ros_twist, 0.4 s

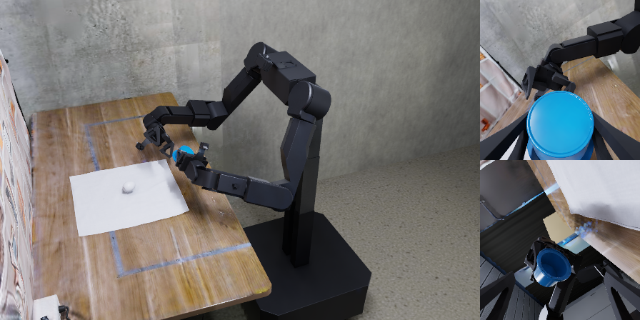R 601 -109 122, -3 97 -23, -50 -21 -84, 98. L 540 13 160, 4 -100 1, -86 -4 -51, 63. Base. Camera 950 1600 1243, -31 -77 -56, -93 37 0

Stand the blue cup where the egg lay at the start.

right_twist: {linear: {x: -0.097, y: -0.050, z: 0.035}, angular: {x: 0.49, y: 0.89, z: -0.46}}
right_gripper: {position: 0.100}
left_twist: {linear: {x: 0.010, y: -0.119, z: 0.026}, angular: {x: 0.01, y: -0.19, z: -0.43}}
left_gripper: {position: 0.053}
cmd_vel: {linear: {x: 0.000, y: 0.000}, angular: {z: -0.008}}
